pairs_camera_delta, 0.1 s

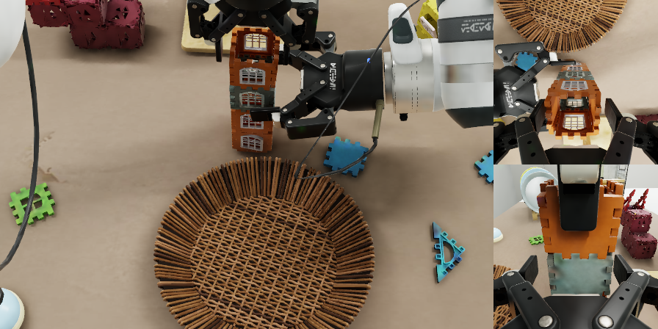R 9 -98 920, -98 4 19, 7 -86 51, 84. L 7 -130 870, 0 51 86, -100 -6 4, 76. Camera 867, 0 -51 -86

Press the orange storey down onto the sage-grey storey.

R: position x=-1 y=-2 z=+6 rotation rx=+0.2 ry=+0.1 rz=+0.4 grip=+1 | L: position x=+1 y=+0 z=+2 rotation rx=+0.1 ry=-0.1 rz=+0.0 grip=+1
